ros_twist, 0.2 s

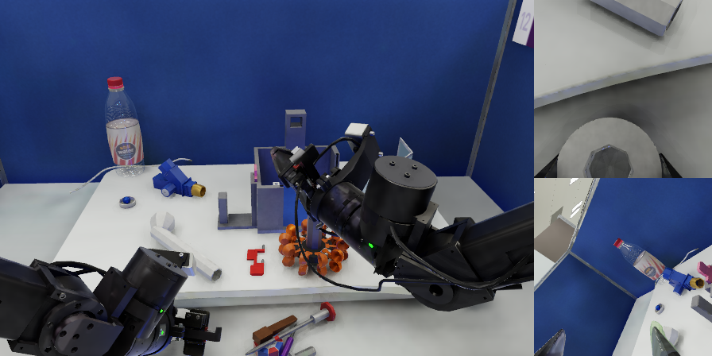R 298 -31 208, 85 51 12, 38 -43 -82, 52. L 230 132 -14, 69 -19 -70, -26 -97 1, 60. Camera -209 29 465, 88 -6 -48, -7 -100 0

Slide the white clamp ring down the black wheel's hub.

right_twist: {linear: {x: 0.000, y: 0.000, z: 0.000}, angular: {x: 0.00, y: 0.00, z: 0.00}}
right_gripper: {position: 0.055}
left_twist: {linear: {x: 0.011, y: -0.029, z: 0.132}, angular: {x: -0.39, y: 0.22, z: 0.07}}
left_gripper: {position: 0.019}
